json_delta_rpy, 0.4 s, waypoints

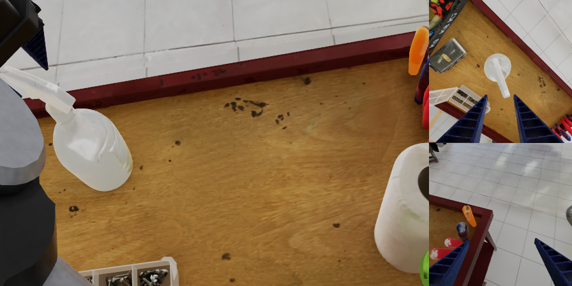R 432 -220 145, 78 12 -62, 15 -99 -1, 103. L 501 395 286, 20 1 -98, 53 -84 10, 43. Camera 67 190 796, 48 3 -88, -25 -95 -17

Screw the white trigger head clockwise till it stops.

{"left": {"position": {"x": 10.5, "y": -5.5, "z": -2.1}, "rotation": {"roll": 1.3, "pitch": 3.6, "yaw": 7.7}, "grip": 0.41}}
